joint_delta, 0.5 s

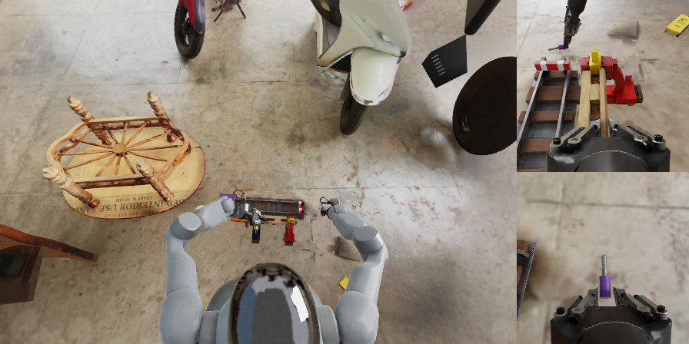R joints -4 61 -88 34 111 -17 -1, 588 -362 17, 39 3 -92, 7 -100 0, 22. L joints -3 -73 96 -42 -61 -20 39, 490 -15 116, -4 -71 -70, -100 6 0, 11. Camera 46 17 1541, 47 1 -88, 0 -100 -1

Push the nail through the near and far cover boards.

R564423502663505496577478 L500500500500500500500489
